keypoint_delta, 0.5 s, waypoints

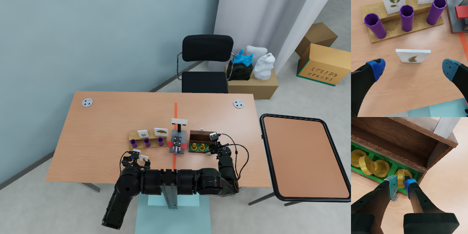R 219 1238 495, -20 82 54, 94 1 33, 8. L -224 1177 389, 17 71 68, 97 -1 -23, 89. Camera 1311, -1 87 50, 100 1 0

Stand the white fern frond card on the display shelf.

R500500500508500503492500497 L495506487508500495501499503
